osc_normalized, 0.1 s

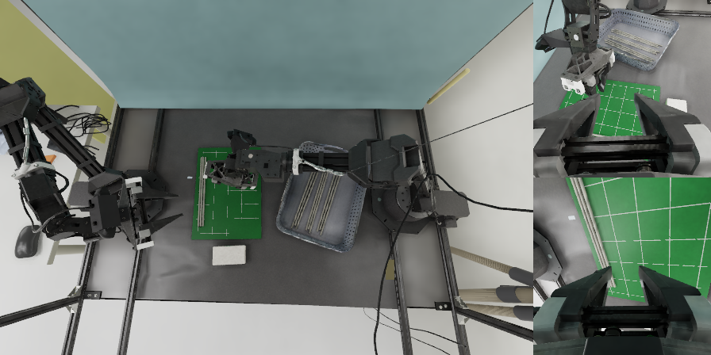R 41 130 109, 0 36 -93, -12 -93 -36, 32. L -65 212 277, 30 -83 -46, -95 -28 -12, 39. Camera -141 -5 809, 27 1 -96, 2 -100 0

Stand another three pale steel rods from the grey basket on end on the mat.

[-0.002, -0.033, 0.017, -0.014, 0.004, -0.003, -0.01, 0.000, 0.000, 0.000, 0.000, 0.000, 0.000, -0.23]
